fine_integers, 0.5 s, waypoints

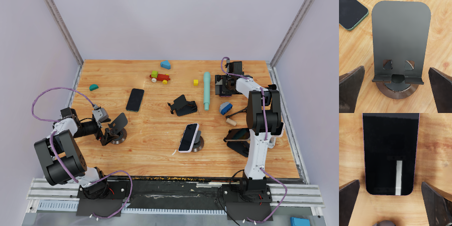R 519 -273 19, 57 2 -82, 3 -100 0, 90. L 261 285 81, 46 -77 -44, -86 -51 -1, 91. Camera -182 2 959, 51 2 -86, 2 -100 -1
51903,-27324,1869,-29868,-446,-9351,9034,26056,28503,8105,19908,-11400,12535,9081

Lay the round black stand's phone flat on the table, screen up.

51845,-27328,1840,-29881,-451,-9342,9066,26053,28153,8543,19646,-11232,12769,9096
